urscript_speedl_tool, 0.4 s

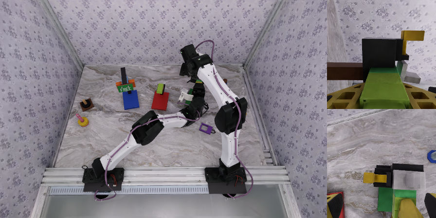R 161 740 649, 18 82 54, 96 -1 -29, 87. L 191 803 627, 14 -4 99, -3 -100 -4, 31. Camera 957, -1 86 50, 100 1 0

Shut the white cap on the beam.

speedl(in_tool([0.006, 0.010, 0.024, -0.01, 0.03, 0.04]), a=5) # right
rq_move(14) # right
speedl(in_tool([0.000, 0.000, 0.000, 0.00, 0.00, 0.00]), a=5) # left
rq_move(200) # left
